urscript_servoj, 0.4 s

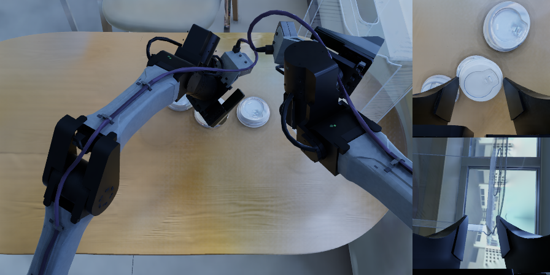R joints 30 91 70 3 64 -72, 416 -261 318, 82 -56 -13, 9 -10 99, 50. L joints -30 141 121 -40 17 23, 472 -8 45, 27 -49 -83, -85 -52 3, 80. Camera 0 10 848, 44 0 -90, 0 -100 0
servoj([0.5270, 1.5855, 1.2214, 0.0595, 1.1122, -1.2589]) # right
rq_move(109) # right
servoj([-0.5303, 2.4579, 2.1095, -0.6983, 0.2905, 0.4074]) # left
rq_move(22) # left

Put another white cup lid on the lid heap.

servoj([0.5768, 1.3627, 1.0514, 0.1371, 0.9806, -1.1827]) # right
rq_move(108) # right
servoj([-0.5259, 2.4656, 2.1045, -0.6609, 0.2617, 0.3873]) # left
rq_move(74) # left
